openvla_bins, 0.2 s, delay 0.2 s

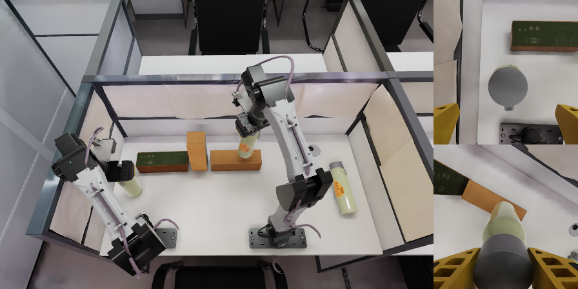R 110 -54 841, -8 30 95, 87 -44 21, 45. L -334 88 842, 1 14 99, 100 -6 -1, 93. Camera 992, -2 -51 -86

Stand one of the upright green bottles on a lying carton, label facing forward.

121 125 131 131 118 103 0 128 128 128 128 127 129 254
